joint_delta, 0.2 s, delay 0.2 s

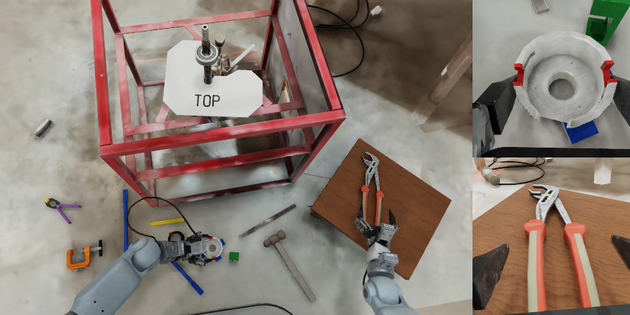R joints -113 47 37 89 48 27 13, 299 -586 203, 87 -35 -33, -34 -93 9, 94. L joints 56 -55 25 -80 2 2 37, 256 -9 32, 1 -70 -71, -100 -2 0, 76. Camera 170 -26 1297, 32 -9 -94, -14 -99 5

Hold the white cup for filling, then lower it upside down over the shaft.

R500500500500500500500499 L502512497473495516503459
